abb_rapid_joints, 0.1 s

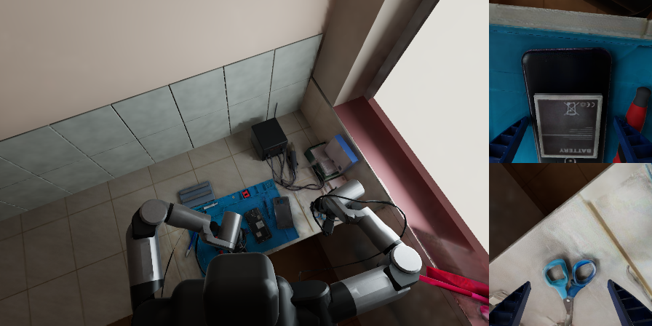R joints -35 -83 38 -103 99 -76 -45, 338 -389 41, 0 0 -100, 31 95 0, 78. L joints -95 34 -95 -116 -102 -68 -41, 240 11 15, 0 0 -100, -43 90 0, 87. Camera 75 -42 1254, 39 -1 -92, -5 -100 -1
T_ROB_R: MoveAbsJ [-35.0,-83.1,38.0,-102.6,99.0,-75.7,-44.6], vmax, fine, tool0;
T_ROB_R: g_MoveTo 78.1;
T_ROB_L: MoveAbsJ [-94.5,33.8,-95.4,-115.7,-101.9,-67.6,-40.8], vmax, fine, tool0;
T_ROB_L: g_MoveTo 87.1;

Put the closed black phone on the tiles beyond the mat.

T_ROB_R: g_MoveTo 77.1;
T_ROB_L: MoveAbsJ [-94.5,33.8,-95.4,-115.7,-101.9,-67.5,-40.9], vmax, fine, tool0;
T_ROB_L: g_MoveTo 82.5;
